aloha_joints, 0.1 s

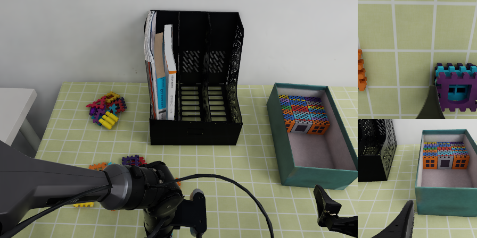R joints 1 -1 0 0 26 3, 169 -293 151, 93 2 -36, 1 -100 -5, 100. L joints -63 98 -47 -1 44 29, 124 67 31, -1 3 -100, -100 0 1, 47. Camera -55 34 629, 65 -1 -76, 1 -100 1
[-1.097, 1.715, -0.813, -0.016, 0.767, 0.509, 0.47, 0.024, -0.019, 0.007, 0.008, 0.455, 0.053, 1.00]

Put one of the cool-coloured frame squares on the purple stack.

[-1.090, 1.720, -0.803, -0.025, 0.755, 0.529, 0.60, 0.024, -0.019, 0.007, 0.008, 0.455, 0.053, 1.00]
